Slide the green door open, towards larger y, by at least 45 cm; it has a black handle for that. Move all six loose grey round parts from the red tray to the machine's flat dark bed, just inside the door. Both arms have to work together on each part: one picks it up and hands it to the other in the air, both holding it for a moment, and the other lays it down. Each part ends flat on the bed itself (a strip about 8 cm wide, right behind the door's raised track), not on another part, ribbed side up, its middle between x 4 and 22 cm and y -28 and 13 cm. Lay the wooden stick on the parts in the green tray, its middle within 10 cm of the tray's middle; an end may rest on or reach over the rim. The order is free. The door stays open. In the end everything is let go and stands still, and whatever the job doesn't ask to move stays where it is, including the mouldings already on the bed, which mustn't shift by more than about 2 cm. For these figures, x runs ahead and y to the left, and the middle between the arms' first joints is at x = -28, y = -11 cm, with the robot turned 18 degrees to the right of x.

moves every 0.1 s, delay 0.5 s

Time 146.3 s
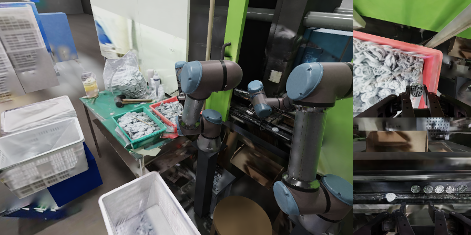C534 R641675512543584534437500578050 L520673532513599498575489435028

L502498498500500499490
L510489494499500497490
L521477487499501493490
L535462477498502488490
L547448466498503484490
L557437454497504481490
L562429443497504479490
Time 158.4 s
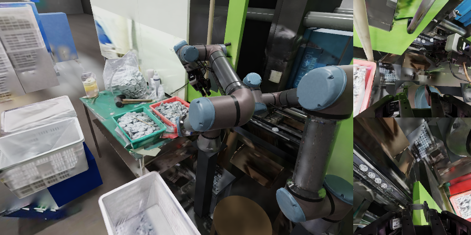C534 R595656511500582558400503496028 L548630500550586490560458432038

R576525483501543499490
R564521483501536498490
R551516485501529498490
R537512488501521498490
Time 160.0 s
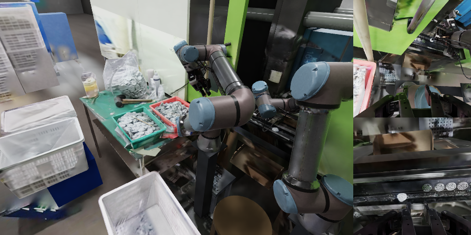C534 R647674505545584531444500583028 L548630500550586490560458432038

R503510503
R505515504
R506518504
R507519505
R507520505
R507521505
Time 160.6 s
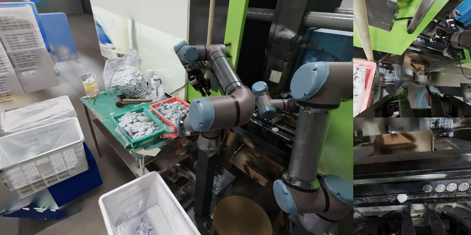C534 R647675504545584530444500583028 L548630500550586490560458432038

R507521505
R507521505
R508521505
R508521505
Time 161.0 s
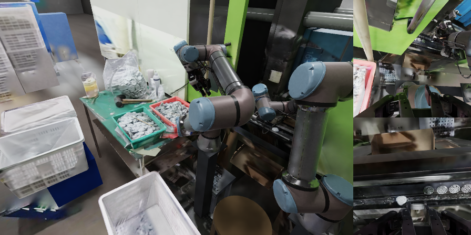C534 R648679506545584531444500583028 L548630500550586490560458432038

R508521505
R507519504
R506517504
R505514504
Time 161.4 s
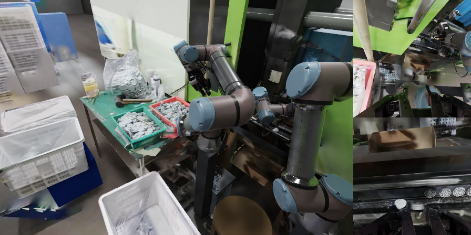C534 R650684507545584531444500583028 L548630500550586490560458432038

R505512503
R504509503
R504507503
R502504502
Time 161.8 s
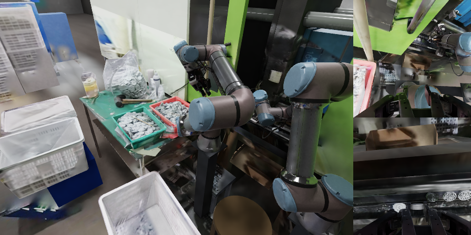C534 R652689508545584531444500583028 L548630500550586490560458432038

R502502501
R501500501500500500514
R500500501500500500509
R500499501500500500509
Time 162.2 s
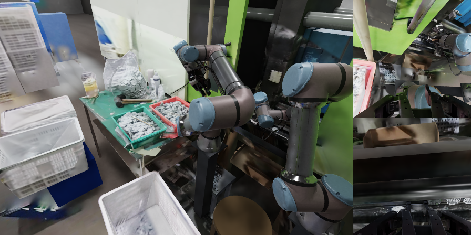C534 R653692509545584531444500583028 L548630500550586490560458432038

R500499501500500500509
hold
hold
R499498499
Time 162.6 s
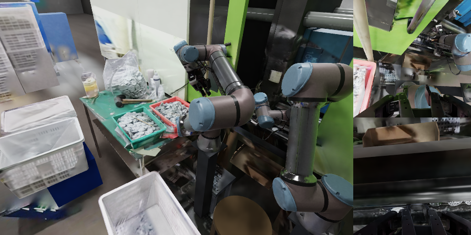C534 R653693509545584530444500583028 L548630500550586490560458432038

R498496498
R495491496
R493486495
R492483495
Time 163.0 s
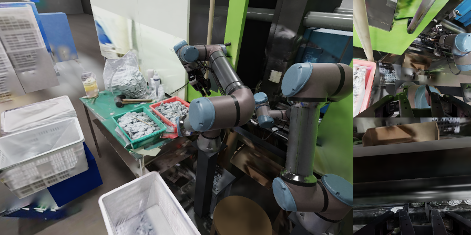C534 R654693509545584531444500583037 L548630500550586490560458432038

R492481494
R492480494500500500513
R492479494500500500513
R493478494500500500513
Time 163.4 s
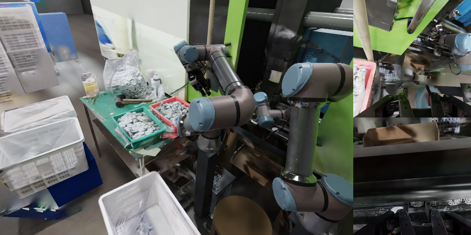C534 R653692509545584530444500583037 L548630500550586490560458432038

R493478495501500499513
R493478496
R493478496
R493478496
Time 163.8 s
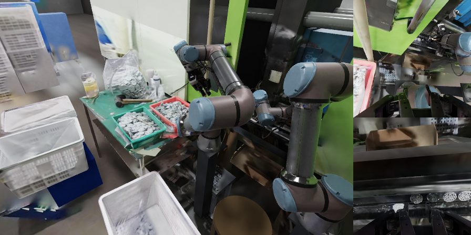C534 R651688508545584530444500583037 L548630500550586490560458432038

R493477495
R493477495
R493477495
R495482497
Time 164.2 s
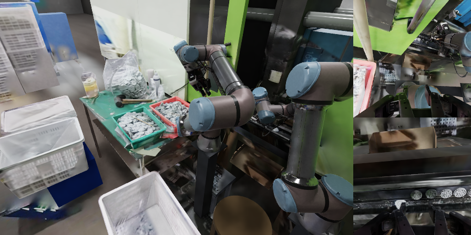C534 R650684506545584530444500583050 L548630500550586490560458432038

R496488498
R498492499
R499496499
R499497499
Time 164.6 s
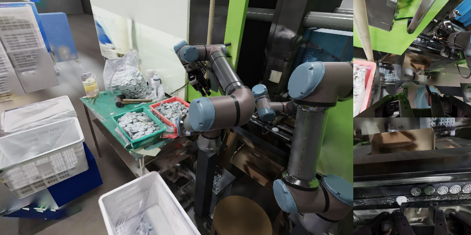C534 R648679505545584531444500583050 L548630500550586490560458432038

R499498500
hold
hold
hold
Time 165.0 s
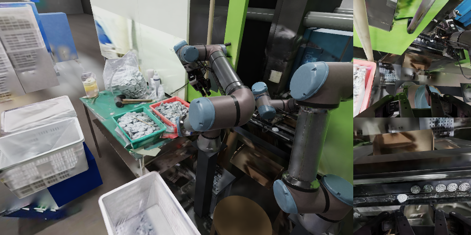C534 R647675505545584531444500583050 L548630500550586490560458432038

hold
hold
hold
hold
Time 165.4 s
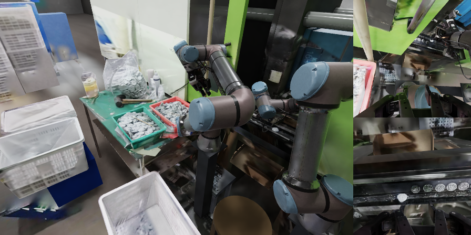C534 R647675505545584531444500583050 L548630500550586490560458432038

hold
hold
hold
hold
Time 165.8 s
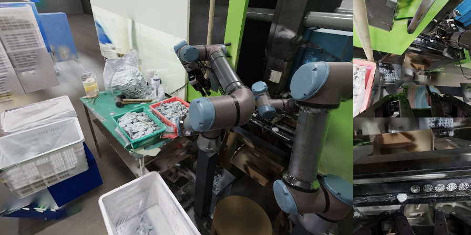C534 R647675505545584531444500583050 L548630500550586490560458432038

hold
hold
hold
hold
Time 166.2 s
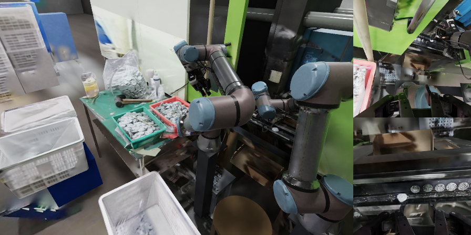C534 R647675505545584531444500583050 L548630500550586490560458432038

done
